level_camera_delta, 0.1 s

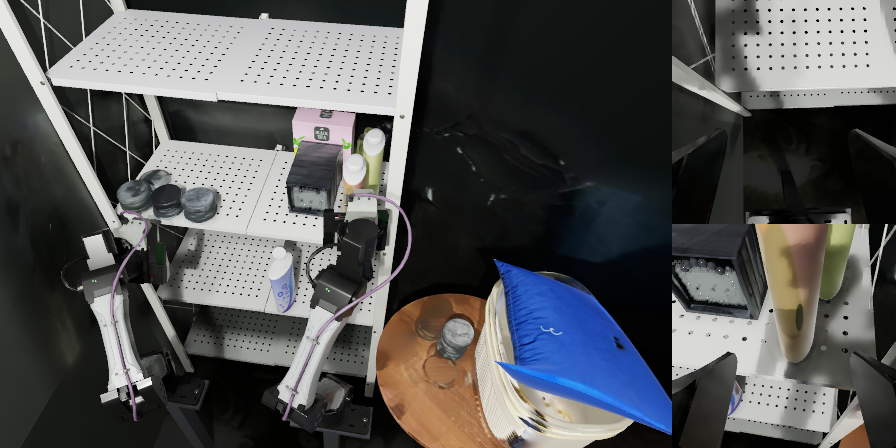R 40 752 703, -1 11 99, 100 3 1, 81. L -467 937 721, 17 56 81, 98 -4 -18, 87. Camera 1234, 0 73 68, 100 0 0

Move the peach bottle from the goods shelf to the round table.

R502477497508503498499
